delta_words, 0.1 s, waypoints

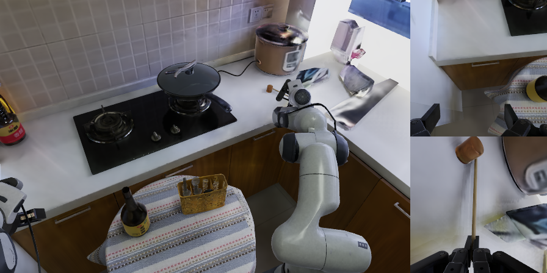R 488 1034 1229, 19 64 75, 46 -73 51, 5. L -502 739 355, -20 88 44, 93 2 38, 87. Camera 1145, 0 74 67, 100 0 0

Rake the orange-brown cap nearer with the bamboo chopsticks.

R left 2 away 8 ccw 16 close 5
